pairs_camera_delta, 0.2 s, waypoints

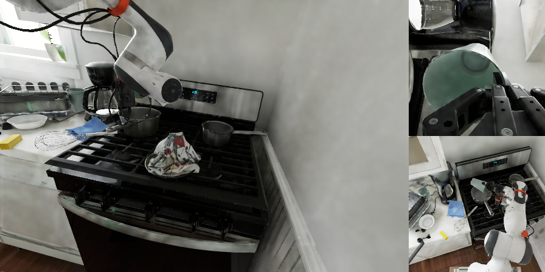R -291 -248 709, -59 -36 72, 7 -92 -39, 4. Camera 412, 12 -90 -43

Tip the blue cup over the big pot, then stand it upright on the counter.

position x=+6 y=+13 z=-1 rotation rx=+5.1 ry=-0.1 rz=+5.0 grip=-4
